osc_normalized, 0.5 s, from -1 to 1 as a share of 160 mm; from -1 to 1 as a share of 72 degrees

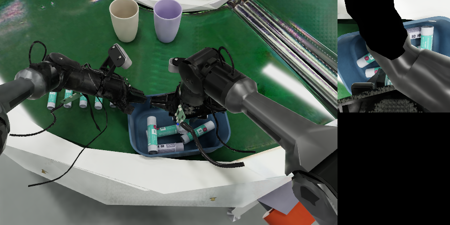R 328 -81 105, 11 4 -99, 6 100 4, 22. L 402 24 67, 10 -79 -61, 87 37 -33, 3. Camera 3 2 730, 47 -7 -88, -3 -100 6

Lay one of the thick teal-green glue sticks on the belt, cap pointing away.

[0.368, -0.832, -0.025, -0.022, -0.001, 0.019, 0.59, 0.000, 0.000, 0.000, 0.000, 0.000, 0.000, 1.00]
